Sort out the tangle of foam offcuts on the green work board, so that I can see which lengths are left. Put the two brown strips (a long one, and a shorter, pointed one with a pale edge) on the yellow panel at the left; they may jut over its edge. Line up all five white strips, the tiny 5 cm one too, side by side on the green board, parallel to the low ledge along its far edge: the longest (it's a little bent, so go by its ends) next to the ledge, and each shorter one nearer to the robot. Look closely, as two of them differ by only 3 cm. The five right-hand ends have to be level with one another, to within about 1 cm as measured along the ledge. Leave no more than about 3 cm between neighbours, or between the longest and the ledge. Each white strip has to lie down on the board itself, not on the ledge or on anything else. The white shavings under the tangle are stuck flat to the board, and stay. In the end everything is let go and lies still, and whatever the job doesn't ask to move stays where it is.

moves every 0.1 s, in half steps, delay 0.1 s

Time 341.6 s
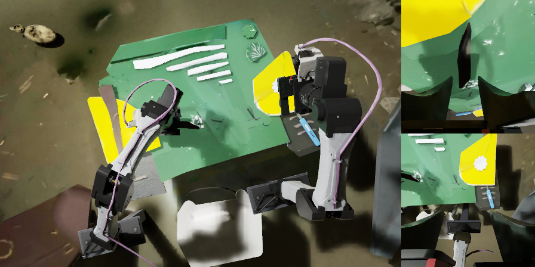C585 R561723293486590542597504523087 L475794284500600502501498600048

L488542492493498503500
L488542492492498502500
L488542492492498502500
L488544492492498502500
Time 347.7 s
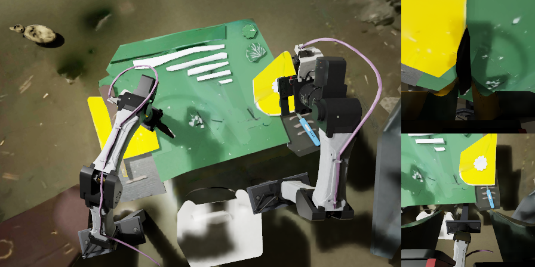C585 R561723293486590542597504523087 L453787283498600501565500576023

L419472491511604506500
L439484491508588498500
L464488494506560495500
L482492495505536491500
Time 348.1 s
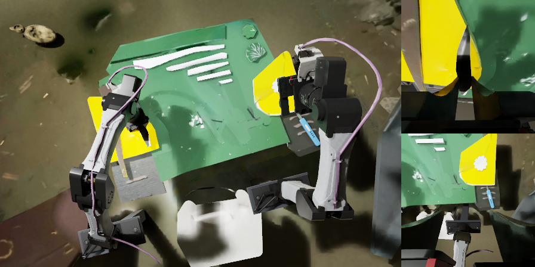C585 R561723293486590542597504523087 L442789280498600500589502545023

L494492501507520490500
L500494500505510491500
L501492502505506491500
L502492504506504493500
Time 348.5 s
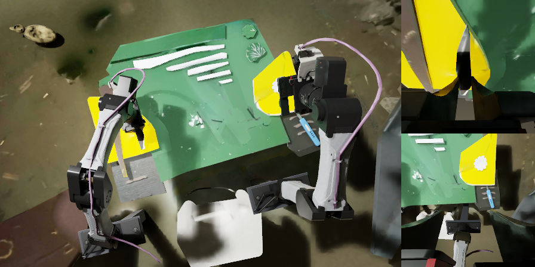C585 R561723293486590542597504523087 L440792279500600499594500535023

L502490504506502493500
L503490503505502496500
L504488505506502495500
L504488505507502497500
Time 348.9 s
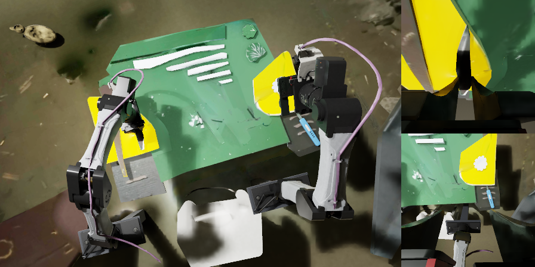C585 R561723293486590542597504523087 L440792279502600498594499535023

L504486505505502497500
L503484505505502497500
L503482507507502497500
L503482507507500497500
L503482507507500497500
L503482507507500497500
L503482507507500497500
L503482507507500497500
L503482507507500497500
L503484505505500497500
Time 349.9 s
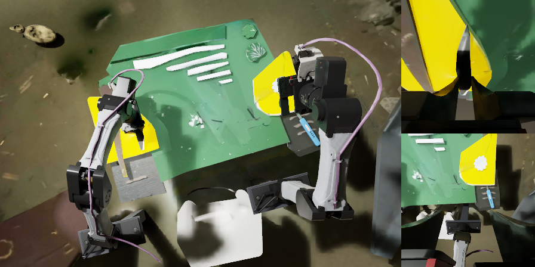C585 R561723293486590542597504523087 L440793279502600499594498534023

L503482505
L503484505
L503484505
L503484505
L502484504
L503482505
L502484504
L503484505
L503484505
L502484504
L502484504
L502484504
L502484504
L502488504
L502490504
L501494502502500499500
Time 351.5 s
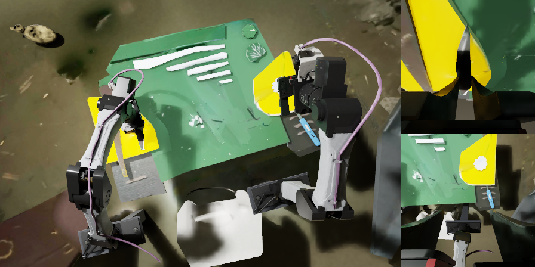C585 R561723293486590542597504523087 L440793279503600499594498534023

L500496500
L500496500
L500496500
L500496500500500500520
L500496500500500500520
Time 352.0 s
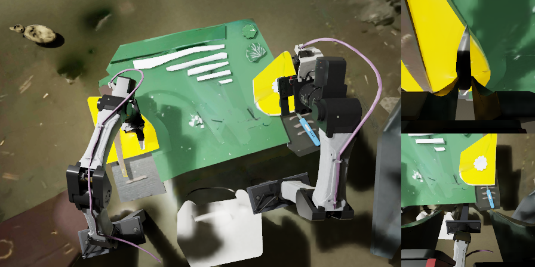C585 R561723293486590542597504523087 L440793279503600499594497534029

L500496500500500500513
L500496500
L500496500
L501496502
L502470508510500498500
L502446514517500499500
L503414516525500497500
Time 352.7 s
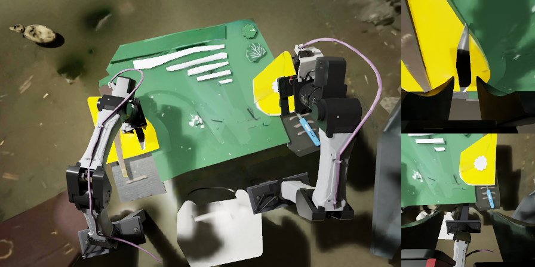C585 R561723293486590542597504523087 L440792279504600500594497534042

L503396516531500496500
L488370503527502501500
L476352487520502506500
L444352473522504510509
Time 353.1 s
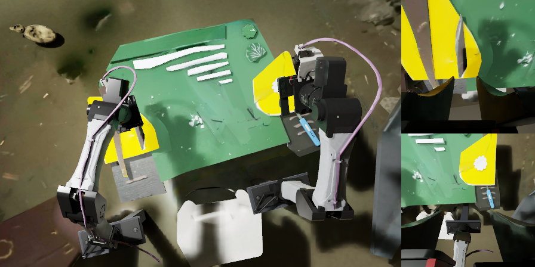C585 R561723293486590542597504523087 L440774279506599512594491533042

L414358467531504514509
L387372447531504519520
L377386434528506522516
L373406422520508524524
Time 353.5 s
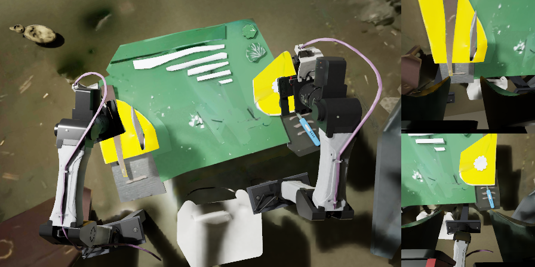C585 R561723293486590542597504523087 L427750272502596528594489532061

L373418420515508524516
L377424425515510524515
L383424428515512524506
L402428442514514520500
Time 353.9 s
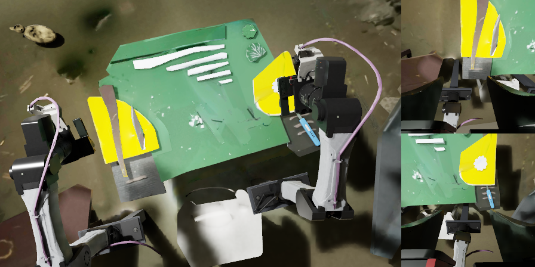C585 R561723293486590542597504523087 L406734257493592538594494533084

L419430454515514517500
L441444468512516512500
L456456476511514510500
L476474491507512506500
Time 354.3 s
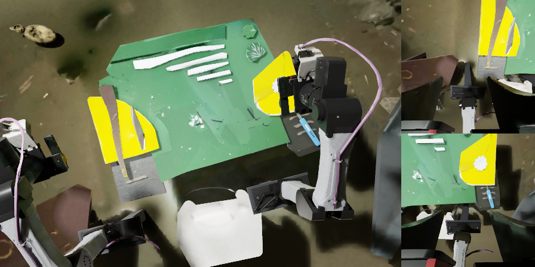C585 R561723293486590542597504523087 L392724248486589544595500531085

L491484500504510505500
L500492504503508501500
L500492504503506501500
L500492504
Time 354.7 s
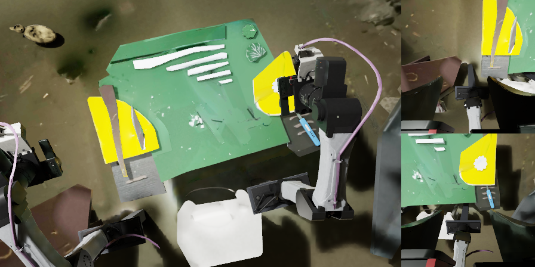C585 R561723293486590542597504523087 L390722247486588546596501527085

L500492504
L500492504
L500492504
L498496505
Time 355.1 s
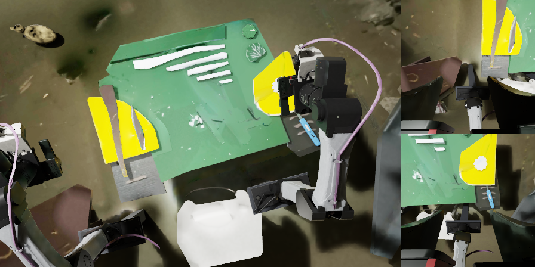C585 R561723293486590542597504523087 L390722247486587547596501526085

hold
hold
hold
hold
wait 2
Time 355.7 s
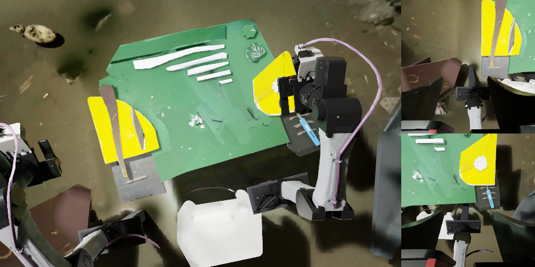C585 R561723293486590542597504523087 L390721247486587547597501526085

L499504503
L499504503
L499504503
L499504503
L499504503
L499504503
L499504503
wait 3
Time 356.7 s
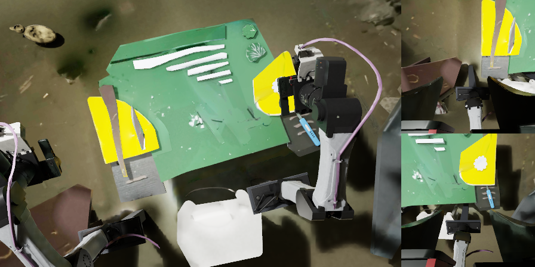C585 R561723293486590542597504523087 L390721248487587547597501526085

hold
hold
hold
hold
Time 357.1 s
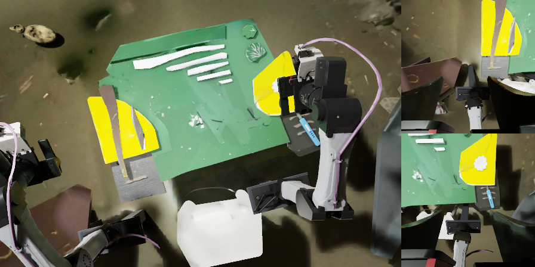C585 R561723293486590542597504523087 L390721248487587547597501526085

hold
hold
hold
hold
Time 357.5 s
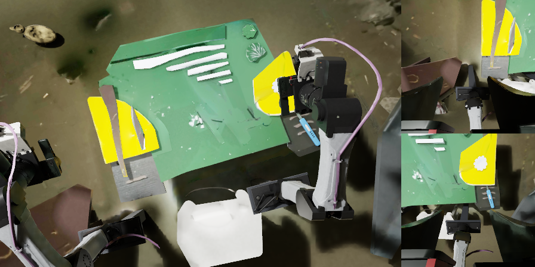C585 R561723293486590542597504523087 L390721248487587547597501526085

hold
hold
hold
hold
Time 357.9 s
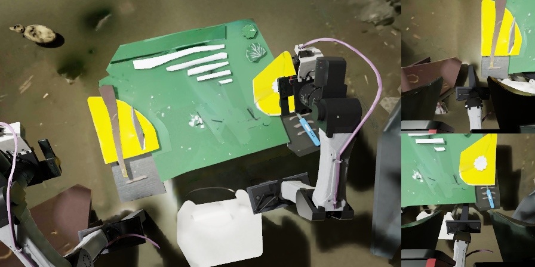C585 R561723293486590542597504523087 L390721248487587547597501526085

done
